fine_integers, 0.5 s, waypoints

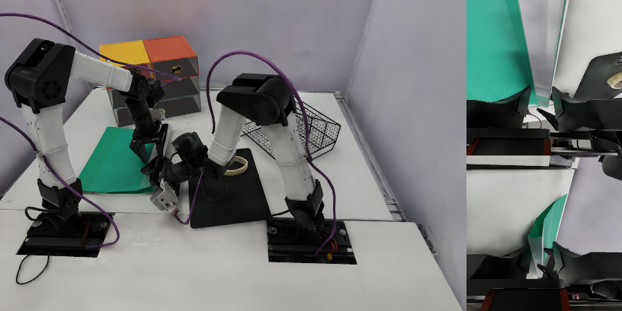R 164 138 29, -5 90 -44, -5 44 90, 47. L 249 148 31, 1 -12 -99, 5 -99 12, 46. Camera -437 -137 637, 76 3 -65, 4 -100 0
16408,13769,2928,1018,-26483,-16505,4691,24898,14833,3149,30182,805,29,4636

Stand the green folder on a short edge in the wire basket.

16720,14523,2931,790,-26575,-16401,4640,25275,15029,1655,30117,777,-134,4362
